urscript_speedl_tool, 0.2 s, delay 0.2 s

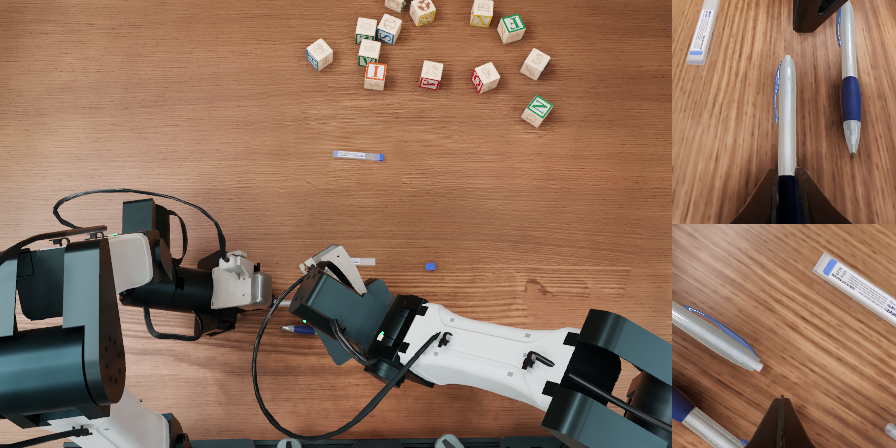R 14 876 169, -21 92 34, 84 -1 54, 1. L -92 883 182, 79 61 0, 2 -3 -100, 11. Camera 898, 0 95 32, 100 0 0

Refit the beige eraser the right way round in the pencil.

speedl(in_tool([-0.008, 0.028, 0.004, 0.47, 0.01, -1.00]), a=5) # right
rq_move(255) # right
speedl(in_tool([0.000, 0.000, 0.000, 0.00, 0.00, 0.00]), a=5) # left
rq_move(230) # left
